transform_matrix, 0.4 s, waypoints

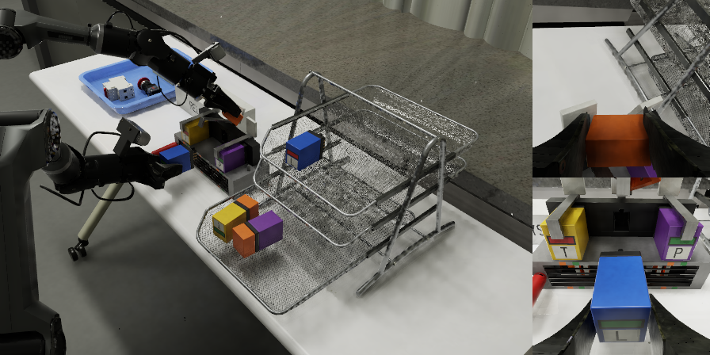R 392 32 62, 95 1 -33, 3 -100 3, 36. L 544 16 146, 58 -56 -59, -42 -83 38, 45. Camera 4 -789 704, 49 63 -61, 79 -61 1
right matrix: 0.326 0.025 0.945 0.392 0.038 -0.999 0.013 0.032 0.945 0.032 -0.327 0.062; gripper: 0.036
left matrix: 0.701 -0.419 0.577 0.544 -0.031 -0.826 -0.562 0.016 0.712 0.376 -0.593 0.146; gripper: 0.045

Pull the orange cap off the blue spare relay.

right matrix: 0.298 0.024 0.954 0.396 0.013 -1.000 0.021 0.031 0.954 0.006 -0.298 0.080; gripper: 0.020
left matrix: 0.694 -0.418 0.585 0.546 -0.029 -0.829 -0.558 0.018 0.719 0.370 -0.588 0.148; gripper: 0.030
